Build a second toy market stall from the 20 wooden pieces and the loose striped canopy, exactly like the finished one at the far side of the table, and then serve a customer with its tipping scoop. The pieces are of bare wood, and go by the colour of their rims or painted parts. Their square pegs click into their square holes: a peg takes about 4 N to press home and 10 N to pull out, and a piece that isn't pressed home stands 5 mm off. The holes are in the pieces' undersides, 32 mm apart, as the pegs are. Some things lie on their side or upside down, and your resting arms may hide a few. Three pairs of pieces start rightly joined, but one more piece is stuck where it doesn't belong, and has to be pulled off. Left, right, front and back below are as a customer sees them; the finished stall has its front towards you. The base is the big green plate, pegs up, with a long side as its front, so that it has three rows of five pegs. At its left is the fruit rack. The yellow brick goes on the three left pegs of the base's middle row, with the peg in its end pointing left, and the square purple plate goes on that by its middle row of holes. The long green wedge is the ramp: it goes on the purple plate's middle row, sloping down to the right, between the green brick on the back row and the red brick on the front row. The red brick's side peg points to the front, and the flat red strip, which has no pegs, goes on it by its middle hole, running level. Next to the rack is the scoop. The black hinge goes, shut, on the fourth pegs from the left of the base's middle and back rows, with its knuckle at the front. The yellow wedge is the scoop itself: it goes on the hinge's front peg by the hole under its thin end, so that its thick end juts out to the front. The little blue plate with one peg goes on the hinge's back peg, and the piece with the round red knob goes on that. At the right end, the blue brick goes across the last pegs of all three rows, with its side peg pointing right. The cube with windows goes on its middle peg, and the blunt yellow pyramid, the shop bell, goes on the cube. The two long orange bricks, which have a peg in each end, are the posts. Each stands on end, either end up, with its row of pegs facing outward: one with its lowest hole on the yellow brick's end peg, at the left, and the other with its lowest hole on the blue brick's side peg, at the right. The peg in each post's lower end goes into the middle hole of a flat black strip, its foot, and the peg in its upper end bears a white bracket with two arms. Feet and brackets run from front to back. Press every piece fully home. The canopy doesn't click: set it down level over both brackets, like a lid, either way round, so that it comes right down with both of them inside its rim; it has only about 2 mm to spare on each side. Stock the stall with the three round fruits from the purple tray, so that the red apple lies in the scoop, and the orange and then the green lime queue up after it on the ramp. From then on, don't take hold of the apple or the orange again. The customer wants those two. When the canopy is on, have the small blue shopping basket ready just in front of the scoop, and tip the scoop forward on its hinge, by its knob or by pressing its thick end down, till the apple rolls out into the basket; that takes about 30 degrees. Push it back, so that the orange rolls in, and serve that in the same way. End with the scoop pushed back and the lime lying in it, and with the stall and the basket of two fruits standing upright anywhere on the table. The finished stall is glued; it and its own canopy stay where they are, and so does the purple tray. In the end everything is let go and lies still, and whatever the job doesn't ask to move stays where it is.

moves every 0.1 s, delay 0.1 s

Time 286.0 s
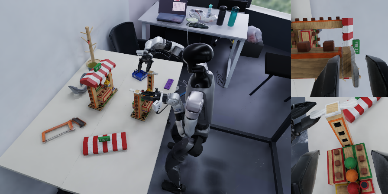C544 R496677485470547417418532548049e551663524 L491687445401499516502400504023e553720412

R545482551485513513500 L470493454479498511509
R539483545493511511500 L457492450471496510505
R534484538497508510500 L448493449467493507500
R519486518499503507500 L443498454464491500500
